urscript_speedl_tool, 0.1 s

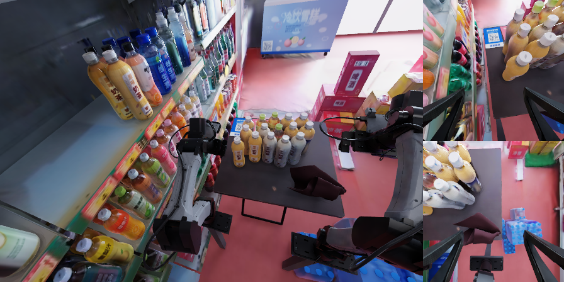R 432 495 346, 12 89 44, 96 1 -29, 98. L -66 555 480, 28 72 63, 91 -1 -41, 98. Camera 799, -11 74 67, 99 15 0

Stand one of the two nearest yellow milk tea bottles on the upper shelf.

speedl(in_tool([0.000, 0.000, 0.000, 0.00, 0.00, 0.00]), a=5) # right
rq_move(0) # right
speedl(in_tool([-0.078, 0.063, 0.058, -0.24, 0.67, 0.11]), a=5) # left
rq_move(0) # left
